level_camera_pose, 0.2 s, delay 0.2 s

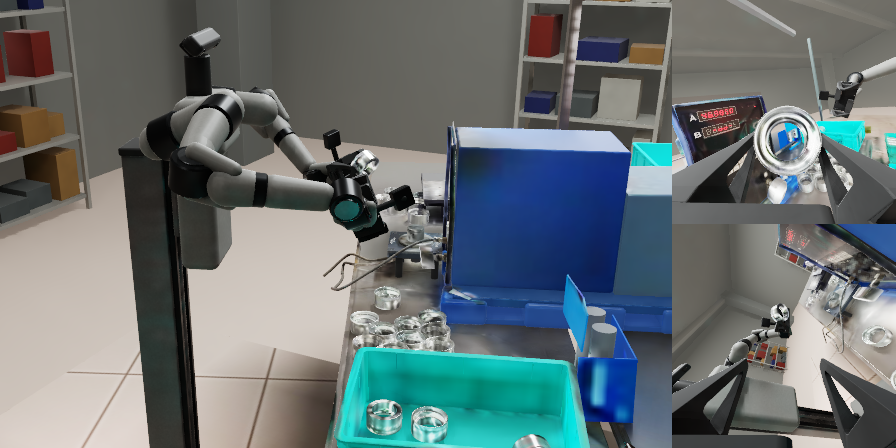R 61 528 1594, 8 5 100, 36 93 -8, 89. L 70 532 1893, 51 -37 -77, -76 22 -61, 68. Camera 869, 0 34 94, 100 0 0
R515632649508505600536593492089 L517633723551463423424522439068

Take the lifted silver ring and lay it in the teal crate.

R513620668497474597542587525090 L511619705528451418420535452050
